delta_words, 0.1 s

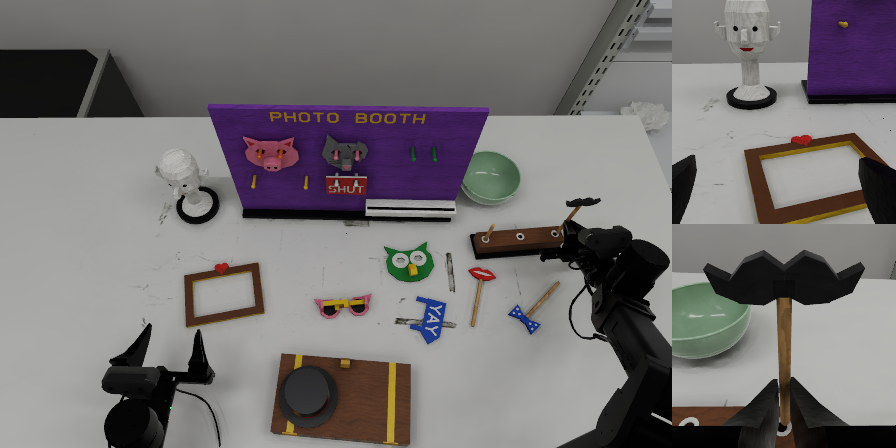R 452 816 455, -8 34 94, 100 0 8, 6. L -298 809 237, 5 11 99, 100 -2 -5, 88. Camera 908, -1 87 49, 100 1 0

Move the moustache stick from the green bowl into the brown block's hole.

R left 2 down 3 tipaway 0 close 6 L right 0
